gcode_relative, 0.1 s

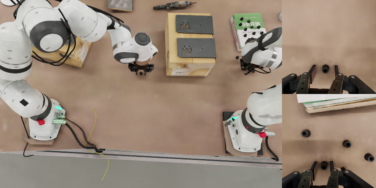R 329 -576 16, 0 0 -100, 2 -100 0, 32. L 265 38 15, 0 0 -100, 2 -100 0, 45. Camera -278 22 1205, 33 1 -94, 5 -100 1

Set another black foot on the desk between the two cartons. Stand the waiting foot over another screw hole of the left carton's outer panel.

T1 G91 G1 X0.0 Y0.0 Z0.0 A0.0 B0.0 C0.0 S33.1
T2 G91 G1 X0.0 Y0.0 Z0.0 A0.0 B0.0 C0.0 S44.1
